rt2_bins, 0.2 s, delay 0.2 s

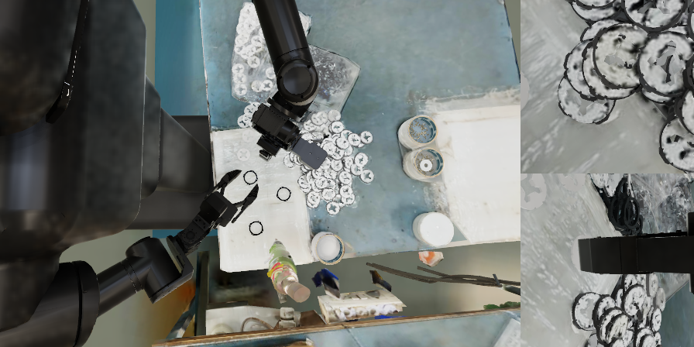R 206 -67 31, 56 66 -50, 76 -65 0, 53. L 280 28 31, 1 -1 -100, -57 -82 0, 48. Camera 245 -121 837, 0 9 -100, 100 0 0

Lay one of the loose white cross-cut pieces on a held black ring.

0 129 129 125 129 128 128 182 129 128 125 129 129 128 184
